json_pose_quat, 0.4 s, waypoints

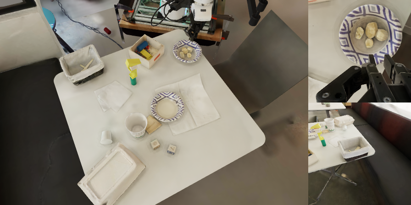R 283 135 136, 0 0 -100, -83 56 0, 22. Camera 1040 103 890, -44 -9 -89, -20 98 0
{"arm": {"position": [0.283, 0.135, 0.136], "rotation": [0.001, -0.467, 0.884, -0.002], "gripper": 0.022}}

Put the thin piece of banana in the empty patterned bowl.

{"arm": {"position": [0.283, 0.137, 0.137], "rotation": [0.002, -0.466, 0.885, 0.000]}}
